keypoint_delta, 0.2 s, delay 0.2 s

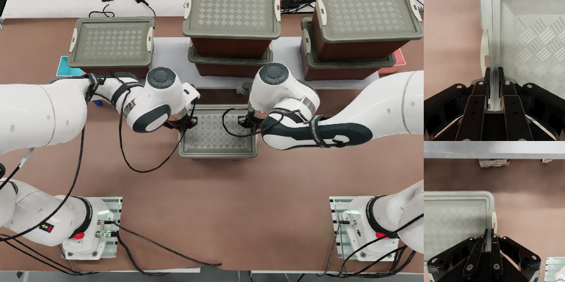R 135 882 350, 0 100 0, 100 0 -1, 12. L -135 884 351, 1 100 0, 100 -1 -2, 12. Camera 1036, -2 95 32, 100 3 0

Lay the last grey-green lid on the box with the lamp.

R498509502514500499490500499 L500507504486500499510500499
